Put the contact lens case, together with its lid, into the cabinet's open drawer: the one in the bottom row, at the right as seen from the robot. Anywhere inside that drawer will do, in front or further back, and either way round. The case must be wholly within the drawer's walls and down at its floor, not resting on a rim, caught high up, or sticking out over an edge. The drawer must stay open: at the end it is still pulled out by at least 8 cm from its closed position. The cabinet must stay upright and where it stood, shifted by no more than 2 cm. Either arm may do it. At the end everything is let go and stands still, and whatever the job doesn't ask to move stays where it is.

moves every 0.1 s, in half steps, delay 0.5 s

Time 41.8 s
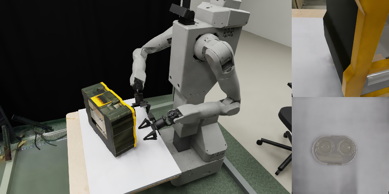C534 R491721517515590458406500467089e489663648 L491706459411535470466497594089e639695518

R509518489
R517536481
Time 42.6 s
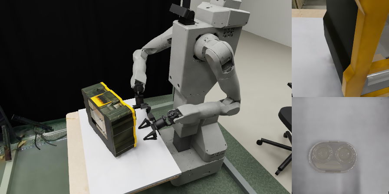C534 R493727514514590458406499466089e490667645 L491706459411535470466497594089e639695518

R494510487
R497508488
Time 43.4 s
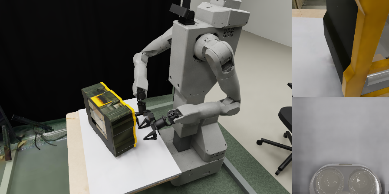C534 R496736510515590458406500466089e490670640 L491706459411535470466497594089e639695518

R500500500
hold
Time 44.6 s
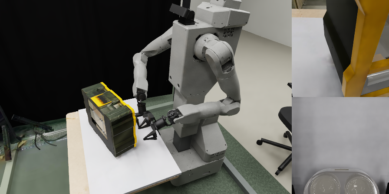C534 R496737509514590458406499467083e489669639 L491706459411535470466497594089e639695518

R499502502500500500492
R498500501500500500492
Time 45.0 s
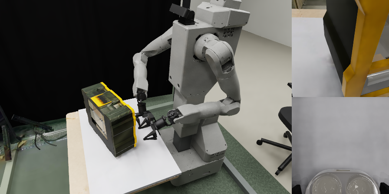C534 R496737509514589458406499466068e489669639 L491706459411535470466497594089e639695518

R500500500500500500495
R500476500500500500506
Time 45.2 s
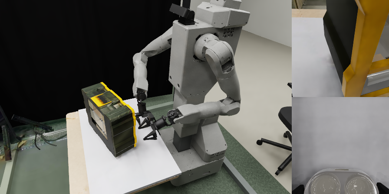C534 R496737510514590458406499467064e489669639 L491706459411535470466497594089e639695518

R500450500
R498422501502486501500
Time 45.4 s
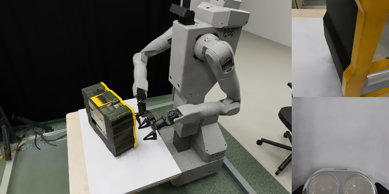C534 R496737510514590458406499467062e489669639 L491706459411535470466497594089e639695518

R488404503505470505500e420414483
R471404506507462509500e406392476
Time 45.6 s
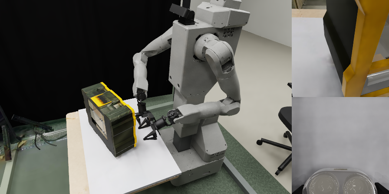C534 R496737510514590458406499467062e489669639 L491706459411535470466497594089e639695518

R463404510509458510500e408384476
R461408517509452510500e414382476
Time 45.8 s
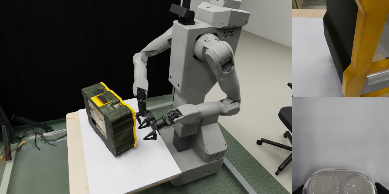C534 R498734511516590459406501466062e488668640 L491706459411535470466497594089e639695518

R454410521510446512500e423382476
R444416524510444514500e434390479
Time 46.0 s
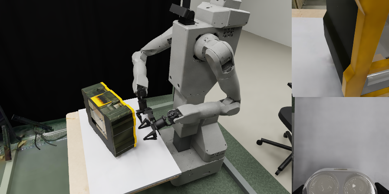C534 R499729511519590461408502461062e486665640 L491706459411535470466497594089e639695518

R439422527511444516500e445400480
R435432527511446516500e456418485
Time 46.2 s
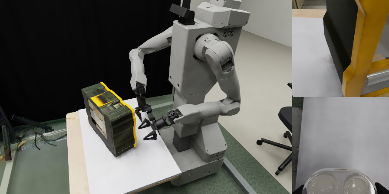C534 R497723511520591464411502454062e480659638 L491706459411535470466497594089e639695518

R436444524509450516500e470438490
R442462514504462513500
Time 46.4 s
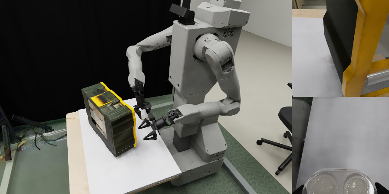C534 R495717513524592469419502442062e474650636 L491706459411535470466497594089e639695518

R454472513501464510500
R460484521505464509500
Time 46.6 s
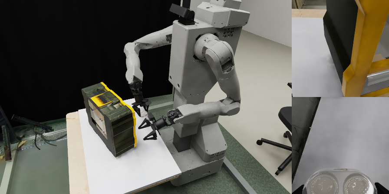C534 R493713515525593474426501432062e470645635 L491706459411535470466497594089e639695518

R455482519503466512500e503502503
R450480516503466512500e506514507
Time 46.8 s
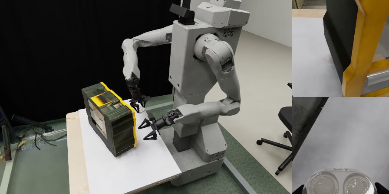C534 R486705519524596486445501417062e466636634 L491706459411535470466497594089e639695518

R456486514500466508500
R466504526504464507500
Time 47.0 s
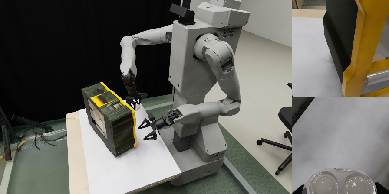C534 R482702519523597487453499412062e464633633 L491706459411535470466497594089e639695518

R456496523501466510500
R449488516499466511500e503500512
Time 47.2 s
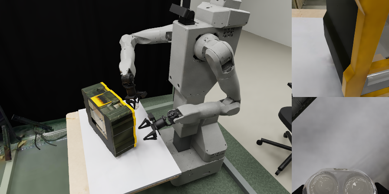C534 R479701522521597493466500406062e463631633 L491706459411535470466497594089e639695518

R446486515499466511500e505504511
R455498517498466509500
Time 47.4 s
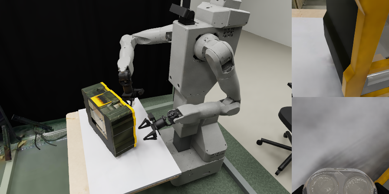C534 R473698523517598495478498402062e464631634 L491706459411535470466497594089e639695518

R465512522500464508500
R457504518499466511500
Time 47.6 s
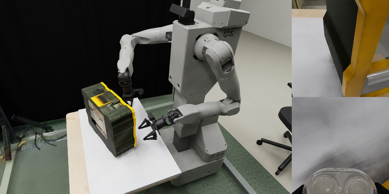C534 R472700527516599499492501400062e464631634 L491706459411535470466497594089e639695518

R454500515496466509500e507506517
R451498512494466510500e509512518
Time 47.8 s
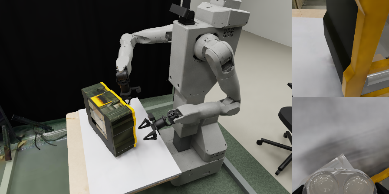C534 R465697528511599500505499400062e464629635 L491706459411535470466497594089e639695518

R456506512494466510500
R469522515498466507500
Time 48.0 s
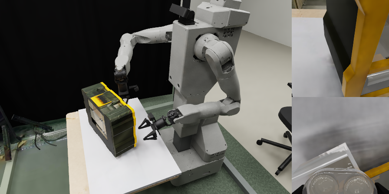C534 R462698530508600502519500402062e464629636 L491706459411535470466497594089e639695518

R474520509497470505500
R478510504497480503500
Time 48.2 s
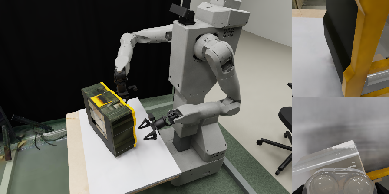C534 R458699532504600502532501405062e464629638 L491706459411535470466497594089e639695518

R490512503498494501500
R496518501
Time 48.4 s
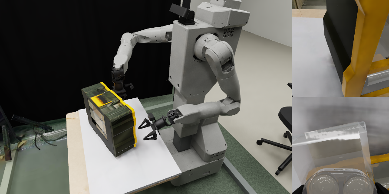C534 R451697532499600499544500410062e465629639 L491706459411535470466497594089e639695518

R502520499
R502520499
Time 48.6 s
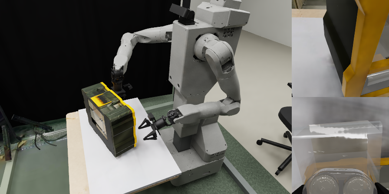C534 R449699533497600498555501416062e465630641 L491706459411535470466497594089e639695518

R501516498
R499516496
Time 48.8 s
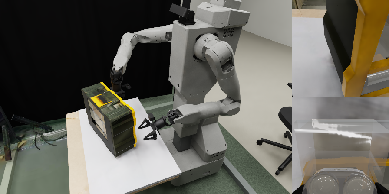C534 R447700534496600497560501420062e466630641 L491706459411535470466497594089e639695518

R501516496
R503510495
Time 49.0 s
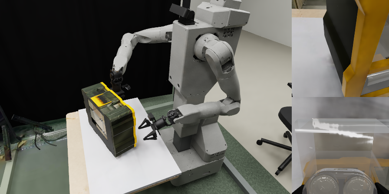C534 R446702534496600497559500420062e466631642 L491706459411535470466497594089e639695518

R503506497
R503502495
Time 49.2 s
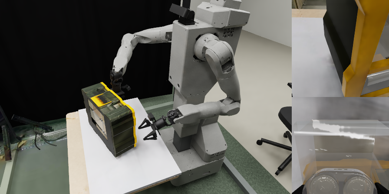C534 R446703534496600497559500419062e466631642 L491706459411535470466497594089e639695518

R503502495
R501502496
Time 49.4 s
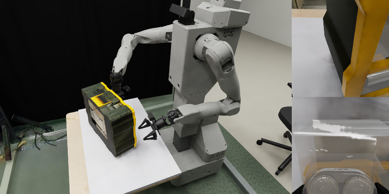C534 R446704534495600497559500419062e467632641 L491706459411535470466497594089e639695518

hold
hold
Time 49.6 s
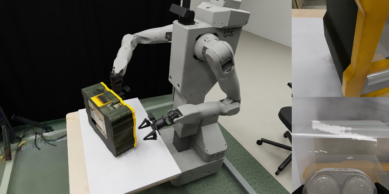C534 R446705534496600497559500419062e467632641 L491706459411535470466497594089e639695518

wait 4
R510508499
R522518498
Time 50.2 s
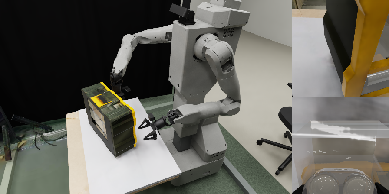C534 R446706534496600497559500419062e467633641 L491706459411535470466497594089e639695518

R520534498
R512544499
R504548499
R498546501
R500538500
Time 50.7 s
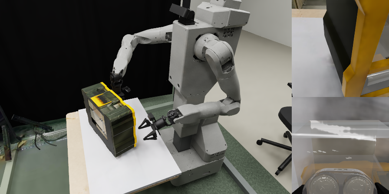C534 R446706534495600497559500419062e467633641 L491706459411535470466497594089e639695518

R502530499
R502520499e507520496
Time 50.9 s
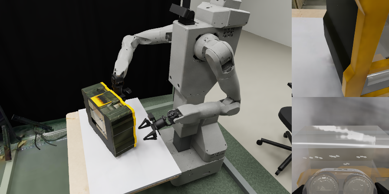C534 R448710533495600497559500419062e467635641 L491706459411535470466497594089e639695518

R502516499e507518496
R502518499
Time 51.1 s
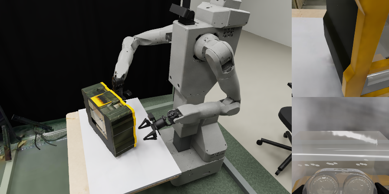C534 R448715533496600497559500419062e468637640 L491706459411535470466497594089e639695518

R500516500
R500514500
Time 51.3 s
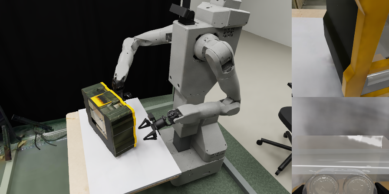C534 R448718533496600497559500419062e469639639 L491706459411535470466497594089e639695518

R502516499
R500516500
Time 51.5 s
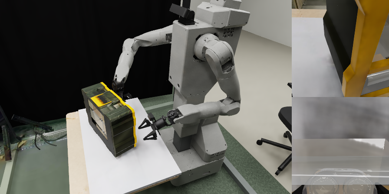C534 R448720533496600497559500419062e469640639 L491706459411535470466497594089e639695518

R502510501
hold
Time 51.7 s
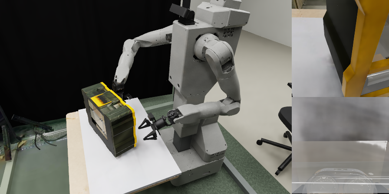C534 R448722533496600497559500419062e470642639 L491706459411535470466497594089e639695518

hold
hold
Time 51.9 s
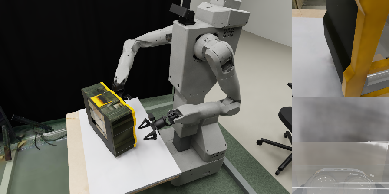C534 R448723533496600497559500419062e470642638 L491706459411535470466497594089e639695518

R500498500500500500514
R500498500502500499508
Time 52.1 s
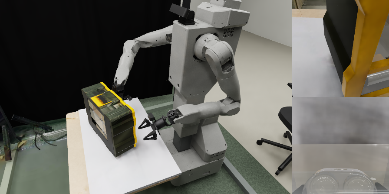C534 R448725533496600497559500419062e470643638 L491706459411535470466497594089e639695518

hold
hold
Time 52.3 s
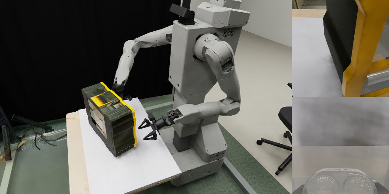C534 R448725533496600497559500419062e470643638 L491706459411535470466497594089e639695518

hold
hold
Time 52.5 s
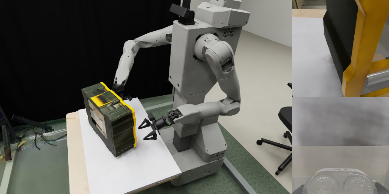C534 R448725533496600497559500419066e470643638 L491706459411535470466497594089e639695518

hold
R498492501
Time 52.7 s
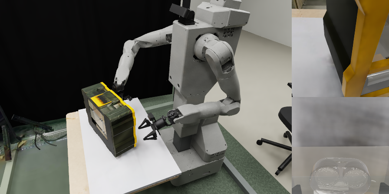C534 R449725533496600497559500419070e470643638 L491706459411535470466497594089e639695518

R496484499
R498456499
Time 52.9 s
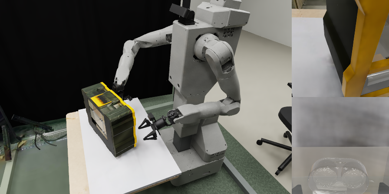C534 R449725533496600497559500419070e470643638 L491706459411535470466497594089e639695518

R498430501
R498398499
R492382502
R513396517497500505520
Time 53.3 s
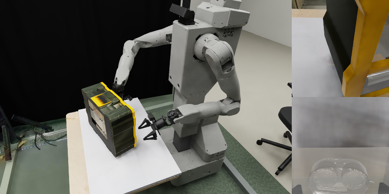C534 R449725533497600498559500419070e470643638 L491706459411535470466497594089e639695518

R533416530497500505520
R528456527498500501511
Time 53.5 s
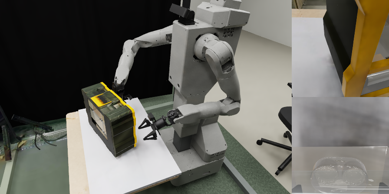C534 R450720533498600499559500419070e469640638 L491706459411535470466497594089e639695518

R511492516
R497502505
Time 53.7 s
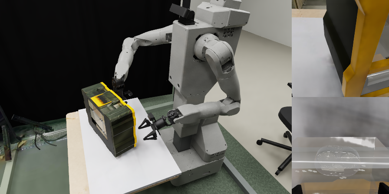C534 R450709533498600499559500419070e468636640 L491706459411535470466497594089e639695518

hold
hold
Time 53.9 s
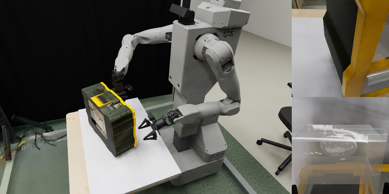C534 R451700534496600497559500419083e467632642 L491706459411535470466497594089e639695518

hold
hold
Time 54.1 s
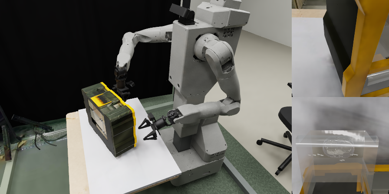C534 R454697537496600497559500420089e468630646 L491706459411535470466497594089e639695518

hold
hold
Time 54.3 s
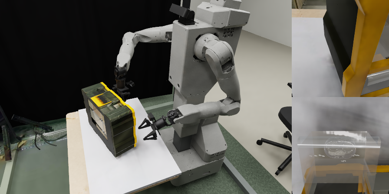C534 R454697537496600497559500420089e468630646 L491706459411535470466497594089e639695518

hold
hold
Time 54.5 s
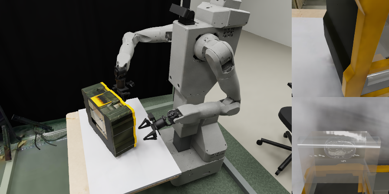C534 R454697537496600497559500420089e468630646 L491706459411535470466497594089e639695518

hold
hold
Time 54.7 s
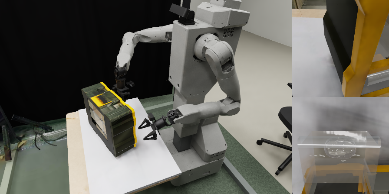C534 R454697537496600497559500420089e468630646 L491706459411535470466497594089e639695518

hold
hold
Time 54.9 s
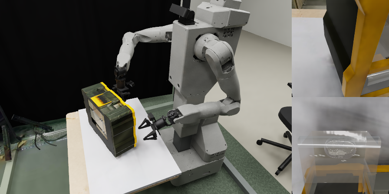C534 R454697537496600497559500420089e468630646 L491706459411535470466497594089e639695518

done
